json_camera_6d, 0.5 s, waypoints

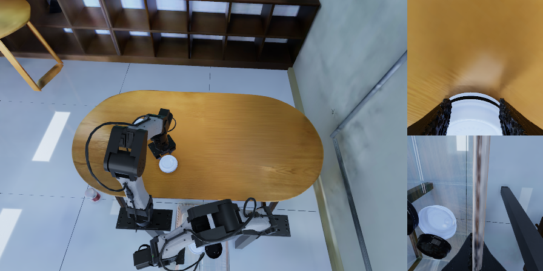R -114 480 909, 7 53 84, -100 2 8, 3. L -179 87 1039, -3 55 84, 83 -45 32, 49. Camera 956, 2 -54 -84
{"right": {"position": [-0.114, 0.480, 0.909], "rotation": [-0.027, 0.845, -0.534, -0.997, 0.016, 0.076], "gripper": 0.003}, "left": {"position": [-0.179, 0.087, 1.039], "rotation": [-0.551, -0.708, 0.442, 0.834, -0.448, 0.323], "gripper": 0.049}}

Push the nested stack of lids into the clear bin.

{"right": {"position": [-0.114, 0.480, 0.909], "rotation": [-0.027, 0.845, -0.534, -0.997, 0.016, 0.076], "gripper": 0.000}, "left": {"position": [-0.131, 0.140, 1.010], "rotation": [-0.573, -0.701, 0.424, 0.819, -0.477, 0.320], "gripper": 0.048}}
